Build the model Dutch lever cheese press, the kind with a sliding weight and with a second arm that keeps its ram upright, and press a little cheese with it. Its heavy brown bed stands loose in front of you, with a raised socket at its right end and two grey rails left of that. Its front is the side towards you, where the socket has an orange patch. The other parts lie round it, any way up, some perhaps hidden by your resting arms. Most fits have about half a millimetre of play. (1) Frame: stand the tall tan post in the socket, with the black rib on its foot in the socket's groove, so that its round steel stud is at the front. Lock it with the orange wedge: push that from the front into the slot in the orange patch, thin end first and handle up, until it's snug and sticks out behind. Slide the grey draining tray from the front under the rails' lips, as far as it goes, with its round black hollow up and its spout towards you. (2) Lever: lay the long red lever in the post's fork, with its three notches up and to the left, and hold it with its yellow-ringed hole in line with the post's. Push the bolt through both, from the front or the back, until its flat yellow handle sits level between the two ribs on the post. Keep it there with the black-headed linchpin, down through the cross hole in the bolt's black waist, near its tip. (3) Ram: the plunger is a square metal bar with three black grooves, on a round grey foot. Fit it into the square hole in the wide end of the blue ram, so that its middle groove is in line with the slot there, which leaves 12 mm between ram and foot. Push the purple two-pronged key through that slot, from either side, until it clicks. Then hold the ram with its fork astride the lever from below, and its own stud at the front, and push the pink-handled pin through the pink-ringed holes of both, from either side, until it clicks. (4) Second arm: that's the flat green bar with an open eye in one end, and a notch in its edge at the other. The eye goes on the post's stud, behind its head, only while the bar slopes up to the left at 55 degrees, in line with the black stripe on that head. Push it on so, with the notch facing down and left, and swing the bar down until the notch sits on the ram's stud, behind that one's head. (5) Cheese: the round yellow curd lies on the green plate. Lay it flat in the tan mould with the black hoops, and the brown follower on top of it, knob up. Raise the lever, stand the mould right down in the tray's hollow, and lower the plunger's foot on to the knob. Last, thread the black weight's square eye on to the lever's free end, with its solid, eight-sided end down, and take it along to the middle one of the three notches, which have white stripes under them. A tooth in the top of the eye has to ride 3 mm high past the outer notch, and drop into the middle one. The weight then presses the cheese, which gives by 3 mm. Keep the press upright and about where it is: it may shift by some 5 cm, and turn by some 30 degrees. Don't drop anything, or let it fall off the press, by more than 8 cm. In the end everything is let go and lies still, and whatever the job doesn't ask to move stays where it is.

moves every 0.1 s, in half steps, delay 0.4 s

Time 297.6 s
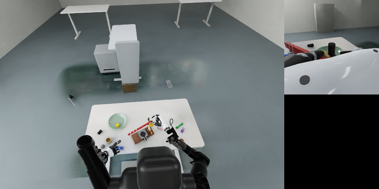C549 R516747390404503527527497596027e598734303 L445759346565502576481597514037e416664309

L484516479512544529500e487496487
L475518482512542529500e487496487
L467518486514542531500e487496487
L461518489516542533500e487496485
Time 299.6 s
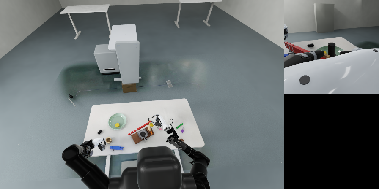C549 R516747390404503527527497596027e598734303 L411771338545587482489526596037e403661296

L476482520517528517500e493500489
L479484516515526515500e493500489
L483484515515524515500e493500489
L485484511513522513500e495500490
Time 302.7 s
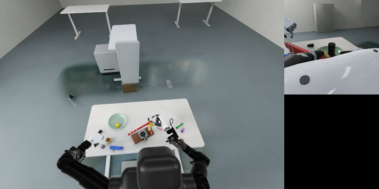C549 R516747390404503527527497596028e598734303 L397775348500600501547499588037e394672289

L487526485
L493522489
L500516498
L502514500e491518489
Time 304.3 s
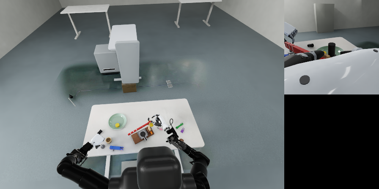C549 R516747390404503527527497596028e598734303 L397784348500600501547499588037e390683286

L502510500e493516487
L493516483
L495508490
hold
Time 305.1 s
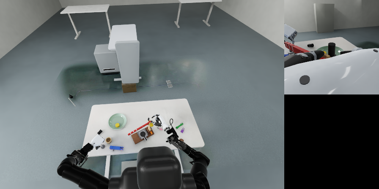C549 R516747390404503527527497596028e598734303 L396787347500600500546500589037e389686285

L504526500502500498500
L504522500e498524496
L504522496e497522492
L497522486496500502482
L501516492496500500482
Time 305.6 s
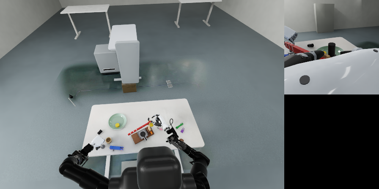C549 R516747390404503527527497596028e598734303 L396791347500600501546500589037e390689286

L504506500500500500488
L504504500500500500495
L504502500500500500484
L504502500498500500486e497508492
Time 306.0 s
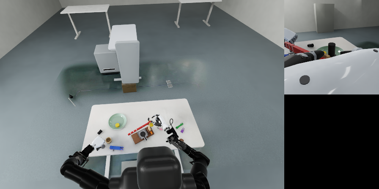C549 R516747390404503527527497596028e598734303 L396794347500600501546499589027e389692286

L504502498498502500491e497508490
L497506490498500500491
L498502498500500500491
L500490500
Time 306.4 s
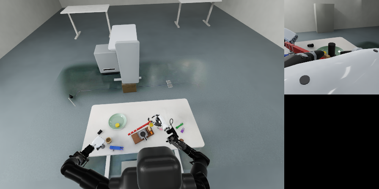C549 R516747390404503527527497596028e598734303 L396794348500600502546499589013e390692286

L498478500
L500480502
L500476506
L504470506
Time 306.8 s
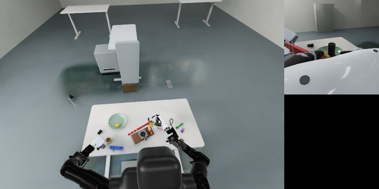C549 R516747390404503527527497596028e598734303 L396795347500600501546499589013e389693285

L501464508
L501474508
L501486508
L502492506
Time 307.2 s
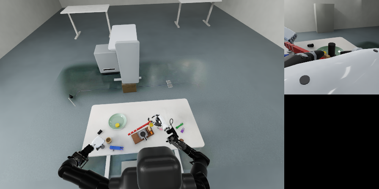C549 R516747390404503527527497596028e598734303 L396792346500600500546500589013e388691283

L502494506
L504494506
L502498504
hold
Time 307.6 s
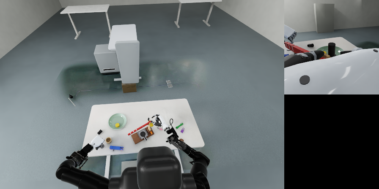C549 R516747390404503527527497596028e598734303 L396788346500600500545500589013e388688282

hold
hold
hold
L500488500
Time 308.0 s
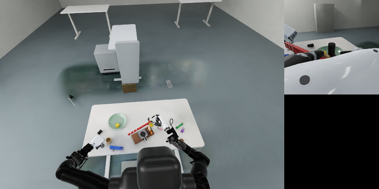C549 R516747390404503527527497596028e598734303 L396788347500600501546499589013e388688281

L500476500
L500472502
L500472504
L500470502
L500472504
L498484504
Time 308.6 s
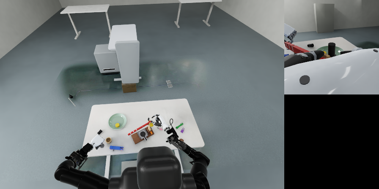C549 R516747390404503527527497596028e598734303 L396785346500600500546500589013e387686280

L500494502
hold
hold
L522498504498502496491e500500502
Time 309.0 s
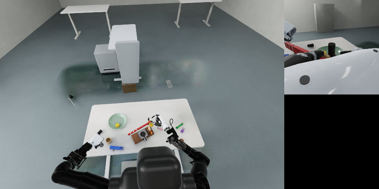C549 R516747390404503527527497596028e598734303 L396781346500600500546500589013e387683278

L576496506493506487491e503502510
L646492501484514477491e506504521
L703478489476526468491e510508531
L729462463470536466491e511508535
L723450434470542470491e513506537
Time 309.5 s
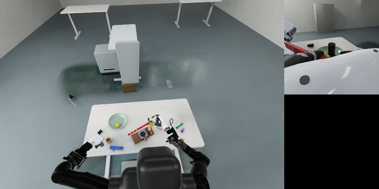C549 R516747390404503527527497596028e598734303 L399780347502600499546500589013e387683278

L693444414472542476491e514504533
L643448416477536484491e512502527
L585466442487524491491e509502517
L534486476494512496491e503502508
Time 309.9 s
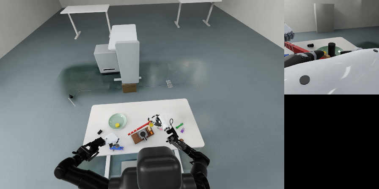C549 R516747390404503527527497596028e598734303 L439774341521595479562504578013e389684283

L508496495
hold
hold
hold
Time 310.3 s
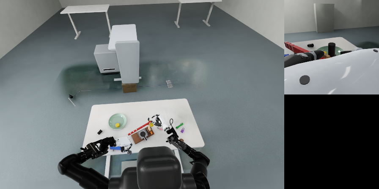C549 R516747390404503527527497596028e598734303 L463765328524589461578507562013e390685288

L504510502504502504491e503506508
L511540513509506513491e512524525
L526572524516512521491e527550548
L548592534524516524491e542576561
L573592538531516520491e554592560
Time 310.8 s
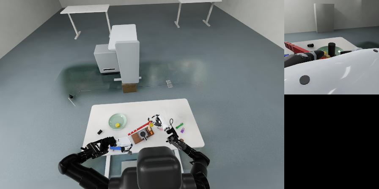C549 R516747390404503527527497596028e598734303 L464765328523589461578507562013e391686289

L596578537533514512491e562600551
L606556532532510504491e563596537
L597536521526506500491e557580522
L566520505516504497491e537552511
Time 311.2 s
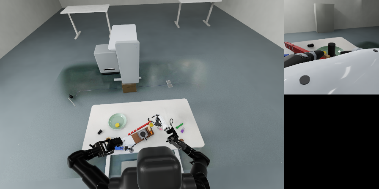C549 R516747390404503527527497596028e598734303 L469779336505597477582510557013e397696297

L530508496e516522503
L508504497
hold
hold
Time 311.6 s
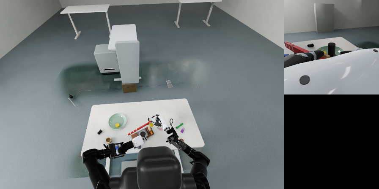C549 R516747390404503527527497596028e598734303 L484789345499600498584502554013e407712304

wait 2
R510500497 L500512500
R523500494 L500522500
R525500494 L500524498
R523496494 L502516498
R523490494 L502510498e507490513
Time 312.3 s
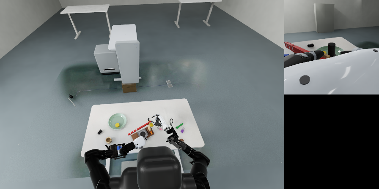C549 R516747390404503527527497596028e598734303 L488790344500600501585500553013e409714304

R525488494 L500508498e507486515
R525490494500500500514 L500502504500500502514
R521492494500500500514
R518492495500500500508
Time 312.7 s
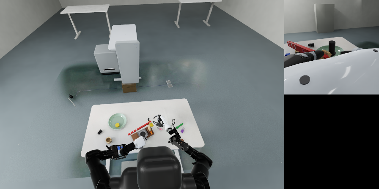C549 R521746388404503527527497596028e601733300 L488794344501600501584499554013e410716304

R516492495 L498502498500500500493
R512496497 L498502498500500500492
R504500498 L500500500500500500506e503490508
L500500500500500500509e503490508
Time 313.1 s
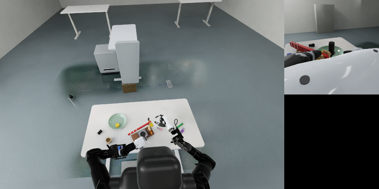C549 R525744387404503527527497596038e604732299 L489795344500600501585499553016e411715306

L502494504
hold
hold
hold
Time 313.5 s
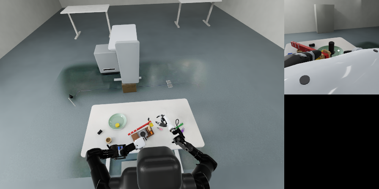C549 R527743387404503527527497596039e606731298 L488795344500600500584500554015e411714306

L500500500500500500516
L500500500500500500516
L500500500500500500509
hold
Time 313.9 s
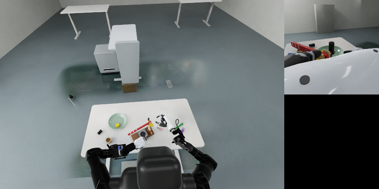C549 R527743387404503527527497596039e606731298 L488795344500600501585500553016e411713307

hold
hold
hold
L500496500
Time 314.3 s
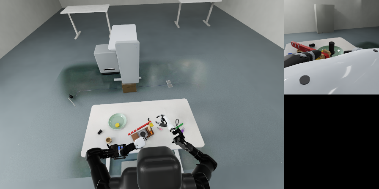C549 R527743387404503527527497596039e606731298 L488795344500600501585500553029e411713307

L500494500
L498490502
L498488502
L498488504
L498488502
L498490502
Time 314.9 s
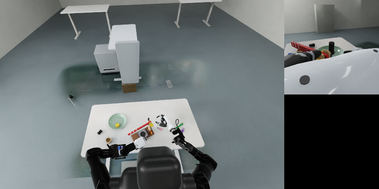C549 R527743387404503527527497596039e606731298 L489794344500600500585499553029e411713307

L498490502
L498492502
L498492502
L498492502
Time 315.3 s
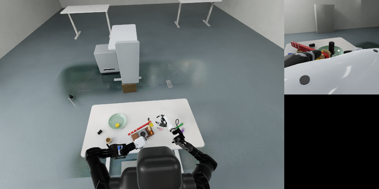C549 R527743387404503527527497596039e606731298 L489792344500600500585499553029e411712307

L498492504
L498492504
L498490502
L498490502
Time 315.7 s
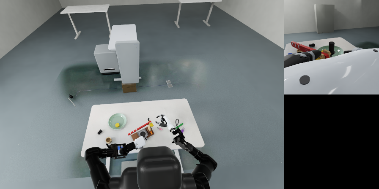C549 R527743387404503527527497596039e606731298 L489790344500600500585499553029e410711307

L498492502
L498492502
L498494502
L498498502
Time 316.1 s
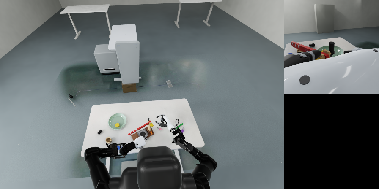C549 R527743387404503527527497596039e606731298 L489789344500600500585499553029e410710307

hold
hold
R500504500500500496500e502496502
R502518500503498486500e504492506
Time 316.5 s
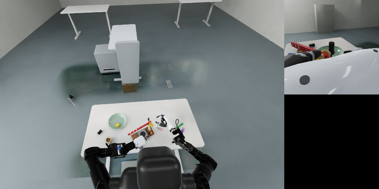C549 R527743387404503527527497596039e606731298 L489787344500600501585499553029e410709307

R504534504510496473500e505486512
R510552507515494461500e505478516
R518564507520490451500e506472521
R529574508524488442500e508466523
R543580509529484434500e510460525
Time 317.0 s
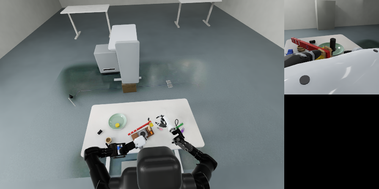C549 R526746386404509526525494597039e607730298 L489787344500600501585499553029e410709307

R559580510529478428500e510456525
R579578512530474424500e510452523
R596576509530472420500e510450521
R614570508528470420500e509450519
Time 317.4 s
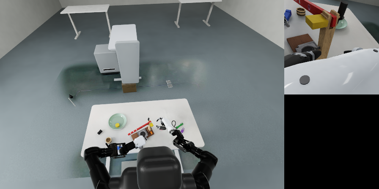C549 R531762386412542521510473596039e608724302 L488787344500600501585499553029e409709307

R626560507524468422500e509450515
R638550506520468423500e509452511
R640538504515468429500e507456509
R638524502511470435500e508460505
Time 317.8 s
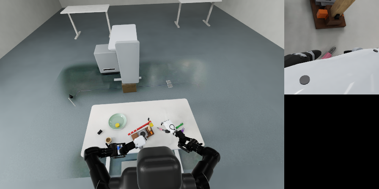C549 R547780386444581517469460586039e610715307 L488787344500600501585499553029e409709307

R628512502506476442500e506464502
R612504500503482454500e506470502
R584498500503486466500e504478500
R550496502501492480500e502486500
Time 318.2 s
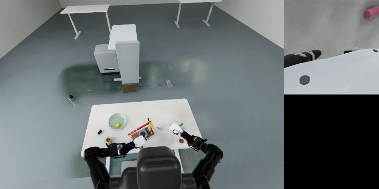C549 R574791385489598519431479569039e611707309 L488787344500600501585499553029e409709307

R520496503500496494500e500494500
R506494504
R504496502
hold
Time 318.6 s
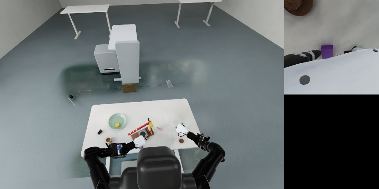C549 R594793384516596521419501559039e612701309 L488787344500600501585499553029e409709307

hold
hold
hold
R504518506
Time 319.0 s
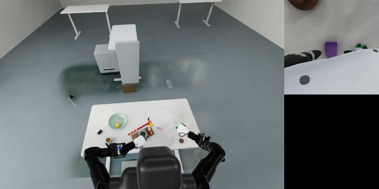C549 R595792385517596521418502558039e612701309 L488787344500600501585499553029e409709307

R507538509
R502540502
R498530498
R498518500500500500489
R498512498500500500489
R498508500500500500490
R498506500500500500494
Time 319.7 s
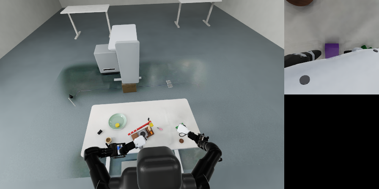C549 R597797386518596522419502558039e610706311 L488787344500600501585499553029e409709307

R498504498500500500474
R498502498500500500476
R498502498500500500483
R500502498500500500483
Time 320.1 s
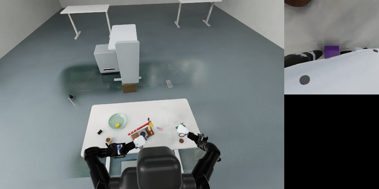C549 R597799387518596522419502558029e609707311 L488787344500600501585499553029e409709307

R500502498500500500483
R500490498
R500478498
R502460504
